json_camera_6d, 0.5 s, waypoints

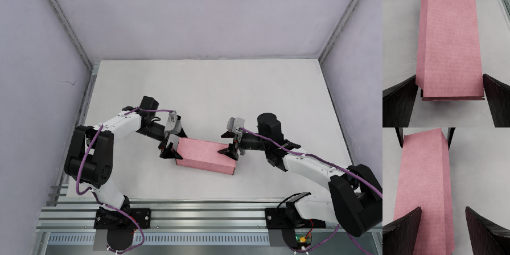R 112 59 919, -90 -4 43, 23 -88 41, 58. L -30 72 949, 91 37 20, -21 81 -54, 84. Camera 946, -4 -50 -87
{"right": {"position": [0.112, 0.059, 0.919], "rotation": [-0.368, -0.468, -0.804, 0.233, -0.883, 0.407], "gripper": 0.058}, "left": {"position": [-0.030, 0.072, 0.949], "rotation": [0.364, -0.451, -0.815, -0.208, 0.813, -0.543], "gripper": 0.084}}

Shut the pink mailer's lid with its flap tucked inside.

{"right": {"position": [0.112, 0.059, 0.919], "rotation": [-0.368, -0.475, -0.799, 0.228, -0.880, 0.418], "gripper": 0.058}, "left": {"position": [-0.030, 0.069, 0.942], "rotation": [0.333, -0.331, -0.883, -0.207, 0.888, -0.411], "gripper": 0.085}}
